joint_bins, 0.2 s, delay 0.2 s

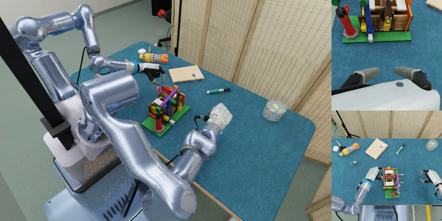R joints -9 -92 72 -100 -114 -7 20, 391 -275 154, 6 69 -73, 100 -2 6, 25, tips -6 73 133, -4 121 140, -12 86 85, -30 85 81, -49 91 78. L joints -72 -86 -9 -115 16 78 10, 398 8 174, 0 -77 -64, 100 5 -6, 17, tips -8 74 133, -6 116 140, 5 86 86, 23 87 81, 41 93 79. Camera -130 -521 780, 49 47 -73, 68 -73 0

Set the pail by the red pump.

129 134 110 142 107 168 135 77 128 128 128 128 128 128 128 128 128 128 128 128 128 128 128 128 128 128 128 128 128 128 54 128 128 128 128 128 128 128 128 128 128 128 128 128 128 128
